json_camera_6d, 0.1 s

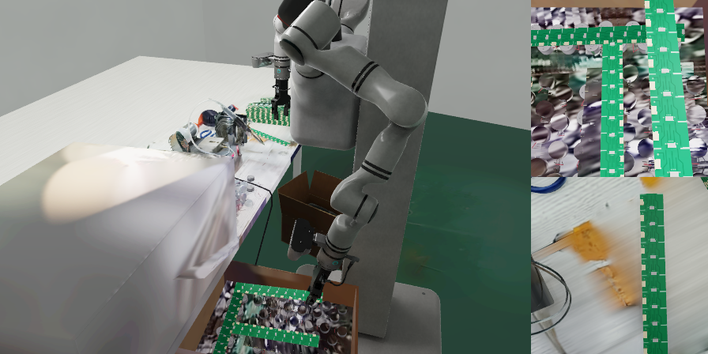R 58 -235 1647, 0 87 49, 69 -35 63, 49. L 113 290 1100, -22 73 65, 21 -61 76, 30. Camera 721, 0 -87 -49
{"right": {"position": [0.058, -0.235, 1.647], "rotation": [-0.721, -0.343, 0.602, 0.693, -0.354, 0.628], "gripper": 0.049}, "left": {"position": [0.113, 0.290, 1.100], "rotation": [-0.951, -0.308, 0.019, 0.213, -0.611, 0.763], "gripper": 0.030}}

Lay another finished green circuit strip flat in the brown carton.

{"right": {"position": [0.056, -0.225, 1.655], "rotation": [-0.719, -0.346, 0.602, 0.695, -0.353, 0.627], "gripper": 0.050}, "left": {"position": [0.113, 0.301, 1.106], "rotation": [-0.950, -0.311, 0.025, 0.219, -0.609, 0.762], "gripper": 0.000}}
